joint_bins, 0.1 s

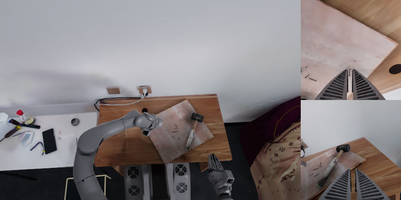R joints -165 -18 17 -144 42 5 -5, 316 -330 89, 93 -3 -37, -14 -95 -29, 11. L joints -7 28 110 -91 61 -39 -30, 582 -30 39, 35 -27 -90, 62 78 0, 10. Camera 80 50 1302, 47 -2 -88, -6 -100 -1

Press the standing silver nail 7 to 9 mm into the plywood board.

128 128 128 128 128 128 128 25 128 128 128 128 128 128 128 25
